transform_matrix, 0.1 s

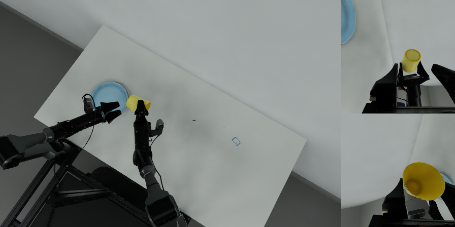R 331 66 202, 77 58 -27, -32 -2 -95, 71. L 278 149 201, 82 -55 -12, 14 -1 99, 85. Camera 129 -204 1347, 21 13 -97, 52 -86 0
right matrix: 0.552 -0.323 0.768 0.331 -0.816 -0.019 0.578 0.066 -0.172 -0.946 -0.275 0.202; gripper: 0.071
left matrix: 0.551 0.141 0.823 0.278 0.832 -0.011 -0.555 0.149 -0.069 0.990 -0.123 0.201; gripper: 0.085

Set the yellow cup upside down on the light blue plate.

right matrix: 0.546 -0.322 0.773 0.333 -0.820 -0.021 0.571 0.066 -0.168 -0.946 -0.276 0.197; gripper: 0.060
left matrix: 0.553 0.139 0.822 0.281 0.830 0.004 -0.558 0.148 -0.081 0.990 -0.113 0.201; gripper: 0.086
